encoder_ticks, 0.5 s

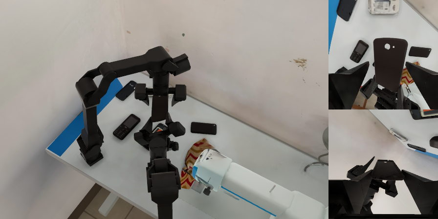R joints 57 107 29 77 7 151, 264 133 151, 65 76 0, -67 57 -48, 66. L joints -10 99 87 -80 0 -59, 303 177 157, -2 0 -100, 76 -65 -2, 86. Camera -138 -379 1133, 37 44 -82, 77 -63 0
2691,3263,2383,2929,2129,3769,66,1939,3173,3041,1143,2047,1371,86

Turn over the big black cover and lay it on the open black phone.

2694,3265,2383,2933,2133,4057,63,1939,3173,3041,1143,2047,1371,86
